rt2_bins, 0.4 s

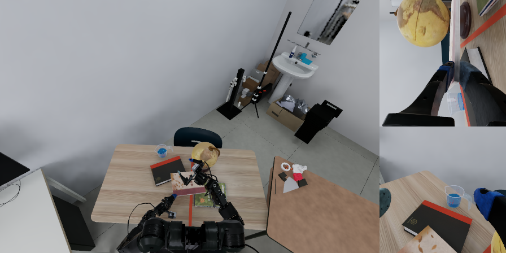R 352 42 334, 63 78 -5, 78 -63 2, 93. L 239 102 123, 70 -69 -19, -12 15 -98, 4. Camera -71 34 1253, 62 -2 -79, 1 -100 3

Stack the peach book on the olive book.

0 128 128 128 128 128 128 0 108 60 124 134 135 94 255
